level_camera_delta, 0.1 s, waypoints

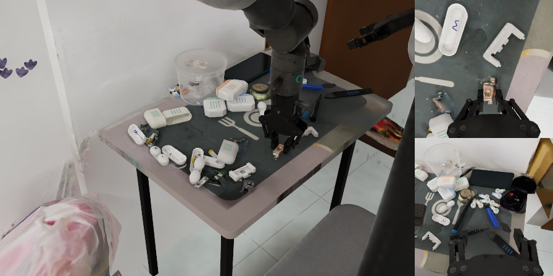R 316 417 892, -68 59 44, 55 2 83, 72. L 144 564 712, 3 100 5, 82 0 -57, 19. Camera 579, 0 61 79, 100 0 0

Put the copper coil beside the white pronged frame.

L499500503501500500511
